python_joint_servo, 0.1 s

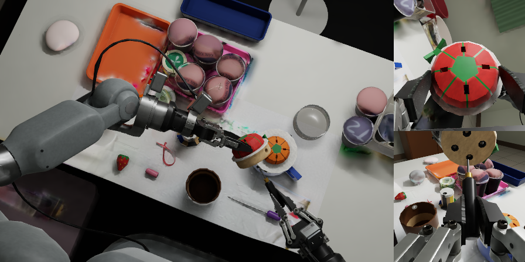R joints -99 57 23 99 16 23 -37, 277 -94 226, 57 78 -26, 81 -59 0, 16. L joints 50 -46 17 -84 -79 37 46, 348 6 270, 4 -98 -19, -31 -19 93, 72. Camera 141 41 1317, 19 7 -98, 36 -93 0
right.servo_j([-1.726, 0.987, 0.400, 1.724, 0.279, 0.398, -0.645])
right.gripper.move(0.016)
left.servo_j([0.867, -0.796, 0.291, -1.467, -1.380, 0.643, 0.794])
left.gripper.move(0.072)

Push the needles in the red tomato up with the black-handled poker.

right.servo_j([-1.713, 0.976, 0.405, 1.727, 0.295, 0.383, -0.653])
right.gripper.move(0.000)
left.gripper.move(0.031)
